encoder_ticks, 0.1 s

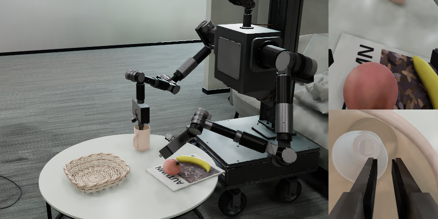R joints 146 -99 -116 -60 17 114 30, 524 -88 83, 0 -1 -100, 0 -100 1, 11. L joints -107 -61 115 -107 -75 75 26, 498 239 131, 8 -78 -62, -87 -35 33, 82. Camera 1035 1678 878, -32 -88 -34, -94 34 0
3704,917,730,1363,2244,3342,2386,11,828,1355,3361,830,1194,2900,2348,82

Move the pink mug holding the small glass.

3740,912,748,1335,2252,3403,2391,14,828,1358,3362,830,1197,2902,2349,82
